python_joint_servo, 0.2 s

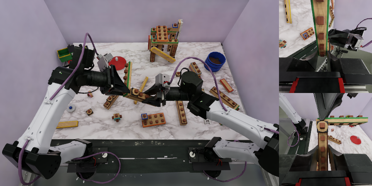R joints 41 69 45 14 -44 -12, 202 21 246, 7 99 -14, 100 -7 6, 31. L joints -18 71 77 -58 45 -34, 209 105 293, 21 -81 -55, -9 -58 81, 31. Camera -107 49 848, 48 -1 -88, -1 -100 0
right.servo_j([0.722, 1.196, 0.783, 0.237, -0.763, -0.202])
right.gripper.move(0.031)
left.servo_j([-0.308, 1.235, 1.351, -1.018, 0.781, -0.600])
left.gripper.move(0.031)

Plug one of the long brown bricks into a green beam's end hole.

right.servo_j([0.720, 1.208, 0.773, 0.210, -0.757, -0.201])
right.gripper.move(0.000)
left.servo_j([-0.302, 1.233, 1.355, -1.008, 0.781, -0.606])
left.gripper.move(0.000)
